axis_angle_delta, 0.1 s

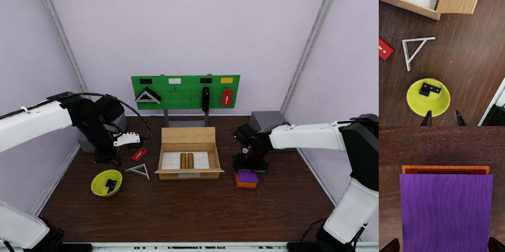R 289 -238 51, 23 -1 -97, -6 -100 0, 92. L 228 243 188, 8 -16 -98, -95 -32 -2, 24. Camera -162 2 664, 77 0 -63, 0 -100 0

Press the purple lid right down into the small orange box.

right position: 0.2 -0.2 -1.1; rotation: -0.13 -0.96 -0.25 4.1; gripper: 9.2
left position: 0.0 0.0 0.0; gripper: 2.4
